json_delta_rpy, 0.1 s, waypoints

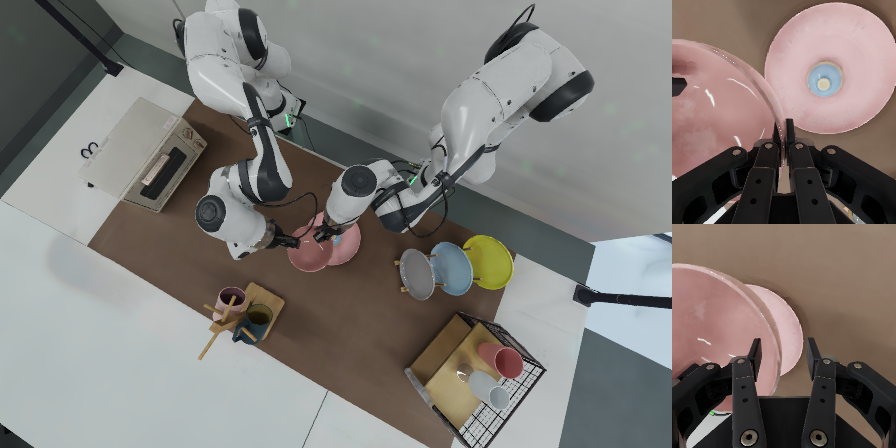R 547 36 203, -7 26 -96, 23 -93 -27, 46. L 467 135 203, 24 -11 -97, -87 42 -26, 6. Camera 570 216 967, -19 -10 -98, -46 89 0

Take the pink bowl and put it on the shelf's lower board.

{"right": {"position": {"x": -0.4, "y": 1.1, "z": 1.4}, "rotation": {"roll": 0.1, "pitch": 0.2, "yaw": 0.0}}, "left": {"position": {"x": 0.8, "y": -0.9, "z": -0.1}, "rotation": {"roll": -0.1, "pitch": -0.1, "yaw": -0.2}, "grip": 0.00}}
